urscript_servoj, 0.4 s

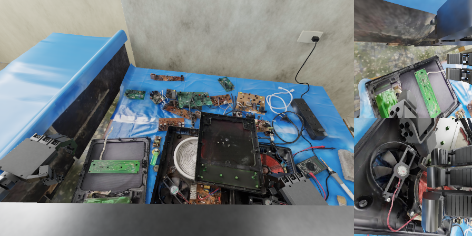R joints -144 108 -71 118 122 -52 55, 228 -336 119, 14 33 -93, -97 24 -6, 0, tips -61 -84 119, -58 -90 114, -31 -92 92, -6 -90 64. L joints -133 -22 34 115 -102 74 -123, 296 415 215, -5 -1 -100, 98 19 -5, 77, tips -58 69 138, -74 156 130, -52 182 130, -11 105 32. Torso joints 35. Base. Camera 59 0 779, 62 1 -78, 1 -100 -1
servoj([-2.5111, 1.8762, -1.2438, 2.0617, 2.1372, -0.9096, 0.9664]) # right
rq_move(255) # right
set_thumb([-0.061, -0.084, 0.119]) # right
set_index([-0.058, -0.090, 0.114]) # right
set_middle([-0.031, -0.092, 0.092]) # right
set_ring([-0.006, -0.090, 0.064]) # right
servoj([-2.3225, -0.3773, 0.5876, 2.0132, -1.7803, 1.2858, -2.1504]) # left
rq_move(102) # left
set_thumb([-0.058, 0.069, 0.138]) # left
set_index([-0.074, 0.156, 0.130]) # left
set_middle([-0.052, 0.182, 0.130]) # left
set_ring([-0.011, 0.105, 0.032]) # left
set_torso([0.035])
set_base([0.000, 0.000, 0.0000])

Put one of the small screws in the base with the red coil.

servoj([-2.5393, 1.8683, -1.1818, 2.0319, 2.2000, -0.9762, 0.9456]) # right
set_index([-0.059, -0.090, 0.114]) # right
rq_move(101) # left
set_index([-0.074, 0.155, 0.129]) # left
set_middle([-0.052, 0.181, 0.130]) # left
set_base([0.000, 0.000, -0.0004])
